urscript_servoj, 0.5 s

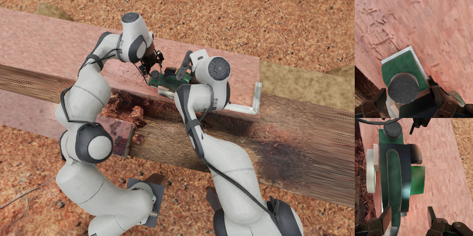R joints -111 -39 133 -80 34 131 -63, 665 161 298, 36 22 -91, 93 -20 32, 59. L joints -136 -49 126 -75 29 105 -62, 706 378 198, -4 -16 -99, 82 -57 6, 78. Camera 277 147 1053, 21 5 -98, 23 -97 0
servoj([-1.9438, -0.6872, 2.3254, -1.3940, 0.5996, 2.2799, -1.0968]) # right
rq_move(82) # right
servoj([-2.3744, -0.8621, 2.2038, -1.3143, 0.5065, 1.8245, -1.0832]) # left
rq_move(28) # left

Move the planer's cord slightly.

servoj([-1.8432, -0.4709, 2.2222, -1.6448, 0.5382, 2.2361, -1.1879]) # right
rq_move(81) # right
servoj([-2.3092, -0.7221, 2.0937, -1.3833, 0.4691, 1.7400, -1.0605]) # left
rq_move(46) # left
